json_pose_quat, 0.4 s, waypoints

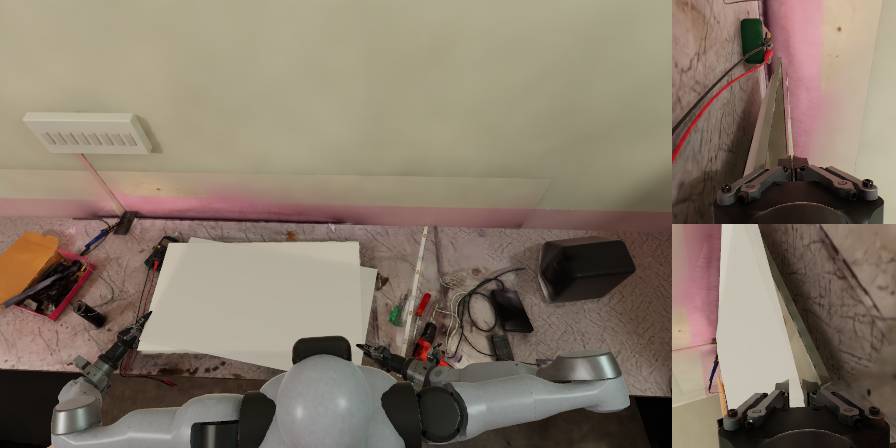R 256 -90 84, 53 73 -43, -37 -26 -89, 14. L 416 580 86, 85 -52 -6, 5 -2 100, 2. Camera -129 -27 1360, 55 -1 -83, -6 -100 -3
{"right": {"position": [0.256, -0.090, 0.084], "rotation": [0.518, -0.784, 0.317, -0.127], "gripper": 0.014}, "left": {"position": [0.416, 0.580, 0.086], "rotation": [0.601, 0.633, 0.358, 0.331], "gripper": 0.002}}

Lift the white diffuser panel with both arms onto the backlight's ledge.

{"right": {"position": [0.255, -0.091, 0.092], "rotation": [0.510, -0.788, 0.324, -0.118], "gripper": 0.000}, "left": {"position": [0.415, 0.580, 0.083], "rotation": [0.600, 0.636, 0.367, 0.317], "gripper": 0.000}}
